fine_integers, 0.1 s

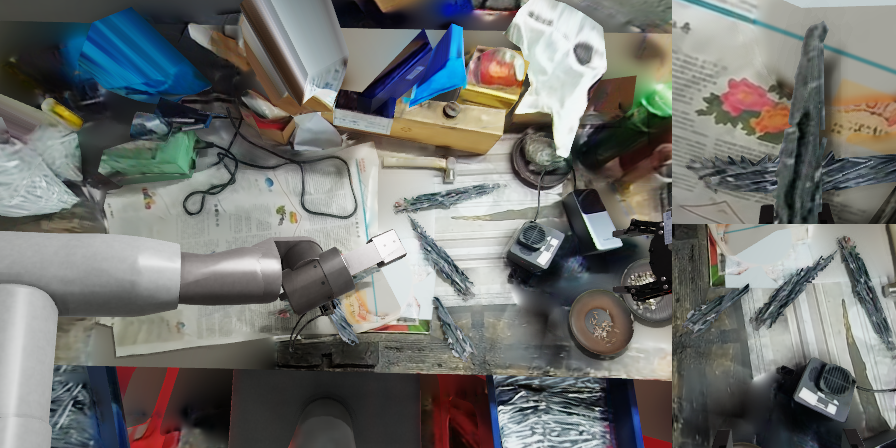R 323 -411 259, 1 49 -87, 99 -10 -4, 70. L 289 14 44, 0 0 -100, -88 -47 0, 26. Camera 219 -18 932, 21 1 -98, 3 -100 0
32294,-41134,25950,-20329,-18136,-4939,7020,28871,1352,4418,26961,-16096,4,2641

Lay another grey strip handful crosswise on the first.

32284,-41113,25939,-20328,-18140,-4926,7020,28377,520,4326,27058,-15912,-21,0
